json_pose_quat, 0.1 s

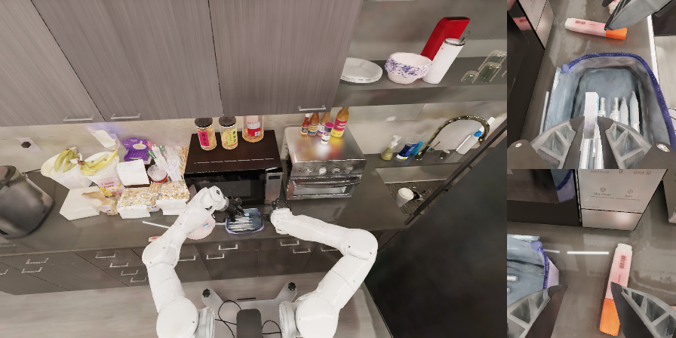R 516 -149 73, 59 8 -80, 11 -99 -2, 40. L 525 4 80, 9 -59 -80, -99 -9 -5, 12. Camera -96 -18 1129, 67 -4 -74, -6 -100 -1
{"right": {"position": [0.516, -0.149, 0.073], "rotation": [0.028, -0.948, -0.049, -0.314], "gripper": 0.040}, "left": {"position": [0.525, 0.004, 0.080], "rotation": [0.193, 0.697, -0.645, 0.246], "gripper": 0.012}}

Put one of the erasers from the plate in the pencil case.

{"right": {"position": [0.511, -0.170, 0.070], "rotation": [-0.015, -0.952, 0.057, -0.302], "gripper": 0.046}, "left": {"position": [0.537, -0.042, 0.081], "rotation": [0.202, 0.672, -0.667, 0.252], "gripper": 0.000}}
